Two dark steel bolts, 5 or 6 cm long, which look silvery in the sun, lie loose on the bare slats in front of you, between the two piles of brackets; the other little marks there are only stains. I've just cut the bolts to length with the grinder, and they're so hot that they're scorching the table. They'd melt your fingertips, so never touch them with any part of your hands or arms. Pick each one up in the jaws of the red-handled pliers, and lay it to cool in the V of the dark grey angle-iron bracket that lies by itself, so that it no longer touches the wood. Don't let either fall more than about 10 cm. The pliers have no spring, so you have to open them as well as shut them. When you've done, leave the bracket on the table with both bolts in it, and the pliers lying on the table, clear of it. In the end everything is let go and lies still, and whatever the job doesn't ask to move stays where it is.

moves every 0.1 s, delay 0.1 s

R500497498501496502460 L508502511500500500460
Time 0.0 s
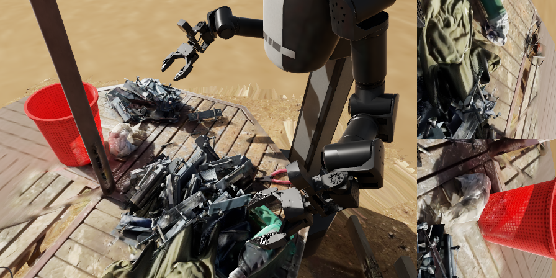C542 R449667534435555448439501579093e576622574 L519669358418557501501500600092e613628433

R500494497502492504460 L517503523501501500460
R501495497502491504460e494489530 L523506529501501499460e533489518
R502497498502491503469e493487533 L523505529501501499460e537485516
R504498497503490503484 L524507532501502498476
R504499497502493502492 L515505521501501499486
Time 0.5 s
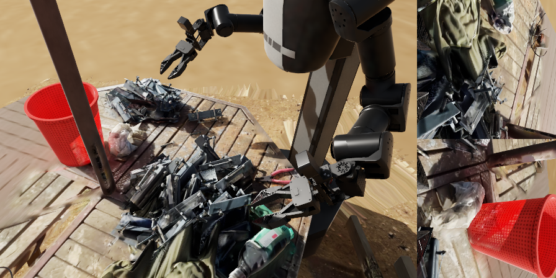C542 R448664532438552441428494570045e573619584 L527671369418557503503499600042e625624440

R504499498502493502500 L515505521501500499495e526485508
R504497496503490504500e493490520 L518504526501501499500e533480509
R504496497503489504500e491489521 L525509532501503497500
R504499499502493502500 L516506520
R504499499502493502500 L515505520e522482506
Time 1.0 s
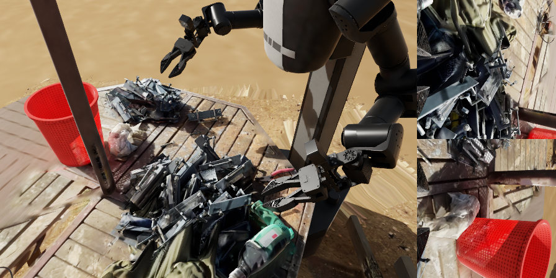C542 R450661530445550434419487557040e569615592 L536673381419558505504497600034e636617448

R506497497503490504500 L518505525501501500500e528476507
R505496498503489505500 L524510532502502498500
R506497499503488504500 L523510530
R507497499504487504500 L522509531501501499500e522474509
R505496499504489504500 L519508526502501498500e524473499
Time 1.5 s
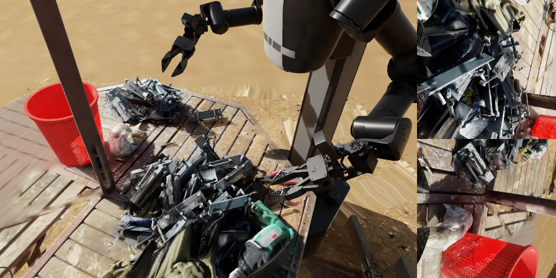C542 R453659528453549426412479542040e566613596 L544676393419559507506496600034e645609454

R505496499504489504500 L521510528502503498500
R507495499504487505500 L520509529501502499500
R505497500503490504500 L518510524502501498500e515478498
R506498501504489504500 L517510523e517476491
R510497500505486505500 L521512528502503498500
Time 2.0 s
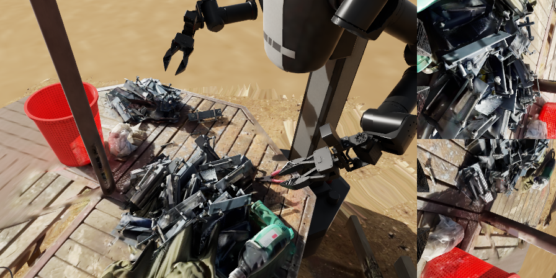C542 R457656527467551421407469519040e560609601 L553680406420559510507494600033e654596456

R506498501504490504500 L517511523503502498500
R507499502504489504500 L515510520e510484491
R512498501505485505500 L517512524501501499500e511481487
R512498503506483506500 L522517530503503497500
R513499504506483505500 L520516527503503498500
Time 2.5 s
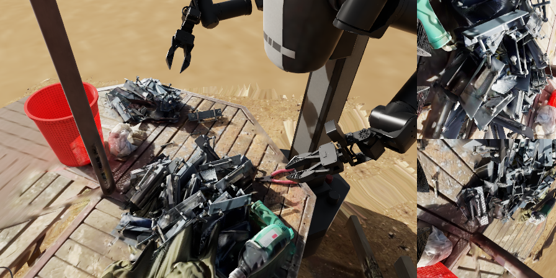C542 R462654527482555419409460493040e554605606 L561685418422561513510492599033e659588453

R512500506506483505500 L517516523502502498500e505492488
R512500507506483506500 L516517521502501498500e506492482
R512500509507483505500 L515517521502503499500
R512500509507483505500 L514518519502503498500
R512500510507483506500 L511518515502502498500e500501482
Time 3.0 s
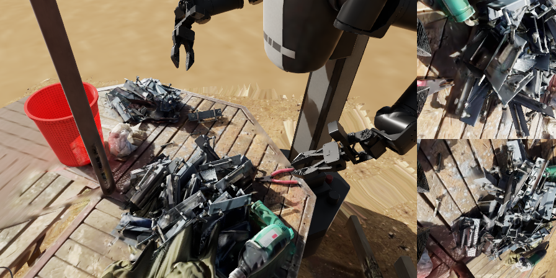C542 R469654531502563423421453460040e544600610 L569693429424562518514488598033e661585449

R512501512508484505500 L508517513502502499500e500502477
R511501514508484505500 L509518513502503499500
R510501513507484505500 L507517511502502499500
R505501509504490503500 L504511506
R504500508504492502500 L501509503e498504486
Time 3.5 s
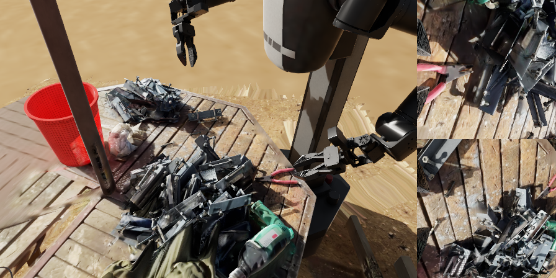C542 R475654537516573433441453435040e536594612 L573701434425563522516485598033e660588443

R505501509504492502500 L501510503501501499500e497505484
R504500508504492503500 L502510504
R504501507503493502500 L501508503
R502500505502496501500 L501505502501501500500
R502500505502497501500 L500505502
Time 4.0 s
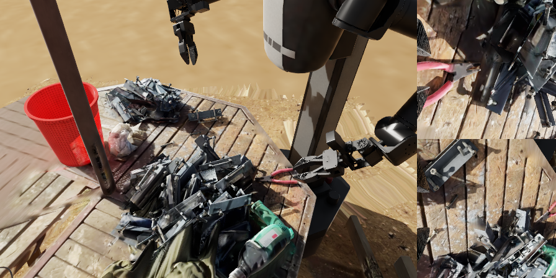C542 R477654540521577440452455425040e532591613 L573705435426563524517484597033e659590439

R503500506503495501500 L500506500
R503500507503494501500 L500506501501501500500e497504492
R502500505502495501500 L500506501e498503491
R501500503 L500503500
hold
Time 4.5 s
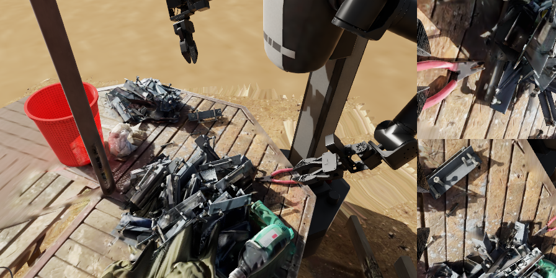C542 R478654543524580445459457420040e530590614 L574708436427563525518483597033e658592437

hold
hold
L500503501500501500500
L500505502
L499506502500502500500
L499504502
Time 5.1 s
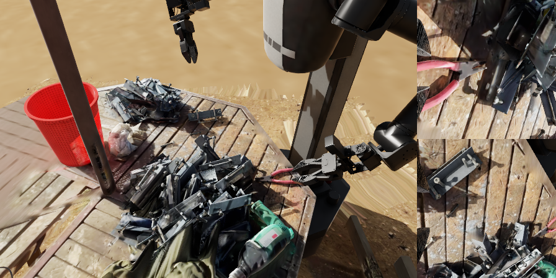C542 R478654543524580445459457420040e530589614 L574709436427563526519483597033e657594437

L499504501500502500500
L500505502
L499507502500502500500
L500504502
L499504501
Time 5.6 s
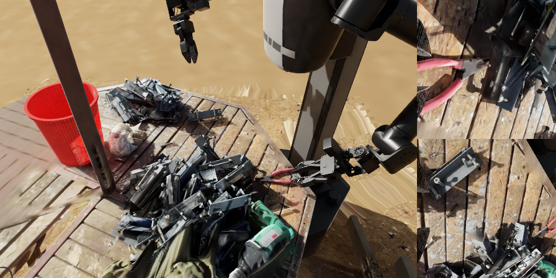C542 R478654543524580445459457420040e530589614 L573712437428563528522482596033e655596436

L500506501500502500500
L500507501
L500504500
L500504501
L499505501
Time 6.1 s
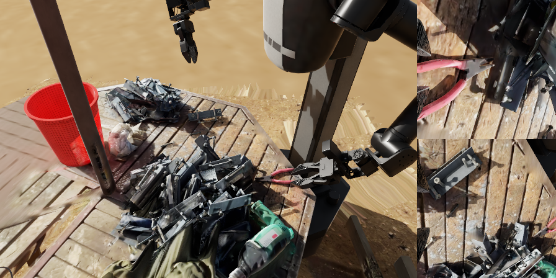C542 R478654543524580445459457420040e530589614 L573714437428563529523483596033e654598435

L499506501
L500504501
L500504502
L500506502
L499507501
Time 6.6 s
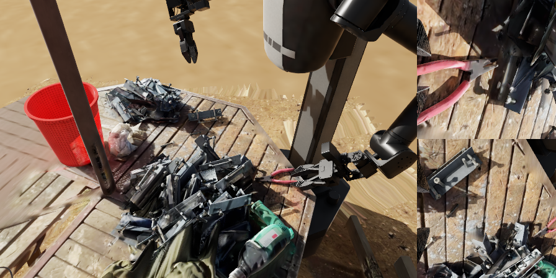C542 R478654543524580445459457420040e530589614 L573716437428563529523483596033e653600435

L500504501
L500504501
L500505501
L500507501
L500500500
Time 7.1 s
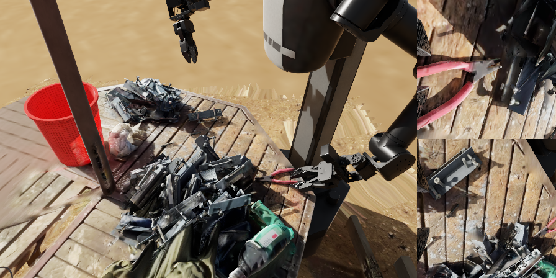C542 R478654543524580445459457420040e530589614 L573719437428563529524483596033e651602435

L500500500500500500500
hold
hold
hold
hold
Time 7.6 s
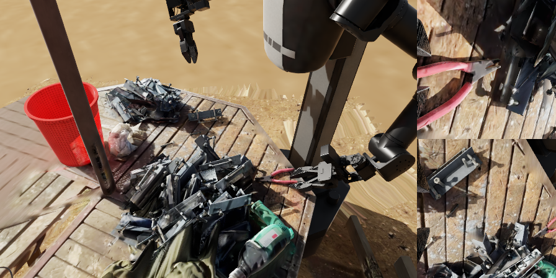C542 R478654543524580445459457420040e530589614 L573719437427562529524483596033e651602435

L500501500500500500466
L500502500500500500466
L501502501500500500475
L501501501500500500488
L501501500500500499488
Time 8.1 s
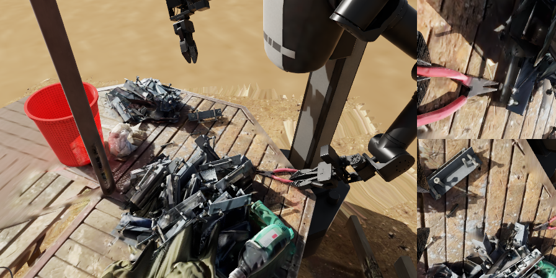C542 R478654543524580445459457420040e530589614 L573719437427562529524483596012e651603436

L501501500500500499488
hold
L502501500
hold
R500500497 L503493500
R501501494 L504485501
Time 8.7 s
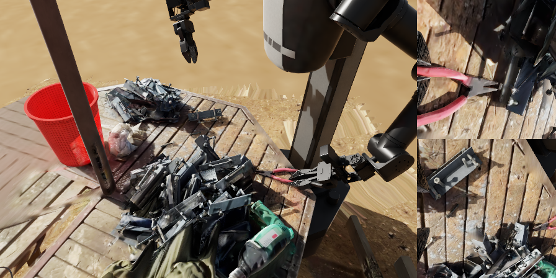C542 R478654543524580445459457420040e530589614 L573719437428562529524483596012e651602436

R502501490500499501500 L503472503
R502501488 L501464505
R501500487 L502461507
R501500491500499501500 L501474505
R501500491 L498474506502500501490
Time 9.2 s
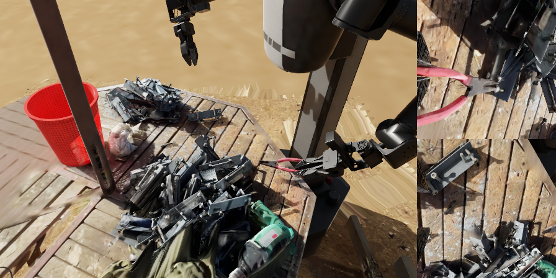C542 R479654539524580446460457419040e529591613 L575706439428563529524483596012e659590436

R501501488 L496468508503500501490
R502501486 L495461511503500501490
R502500491 L496475507
R502500491500499501500 L489477508503501501490
R501501488 L482473511504500500490
